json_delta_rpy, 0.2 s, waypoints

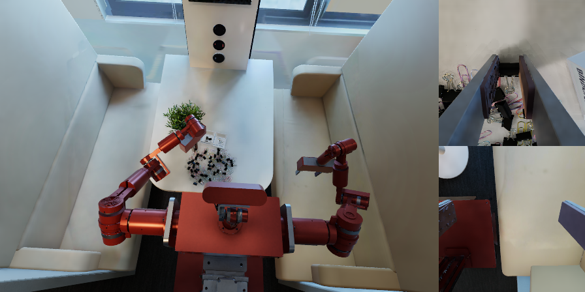R 331 -419 90, 4 0 -100, -2 -100 0, 94. L 472 188 19, 0 0 -100, 80 -59 0, 18. Camera -105 40 1201, 46 0 -89, 5 -100 2

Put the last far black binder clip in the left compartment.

{"right": {"position": {"x": -0.3, "y": -0.1, "z": -0.3}}, "left": {"position": {"x": 0.0, "y": 0.1, "z": 9.0}, "rotation": {"roll": -0.5, "pitch": -0.1, "yaw": 0.2}, "grip": 0.00}}
